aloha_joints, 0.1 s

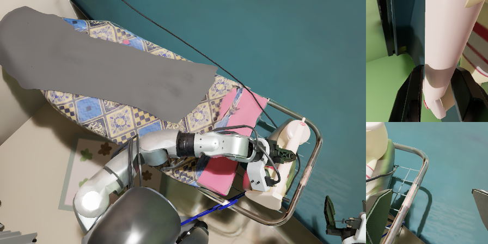R joints -41 -72 -4 33 38 29 64, 364 -328 136, 77 44 -46, 48 -87 -2, 81. L joints -90 10 -51 32 35 -6 -44, 377 -159 130, 47 -71 -52, -15 52 -84, 26. Camera 127 -18 892, 21 16 -97, 60 -80 0
[-1.569, 0.172, -0.889, 0.556, 0.608, -0.099, -0.766, 0.32, -0.712, -1.259, -0.077, 0.584, 0.669, 0.502, 1.110, 0.99]

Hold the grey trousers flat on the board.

[-1.606, 0.174, -0.865, 0.533, 0.612, -0.102, -0.715, 0.00, -0.712, -1.259, -0.077, 0.584, 0.669, 0.502, 1.110, 1.00]
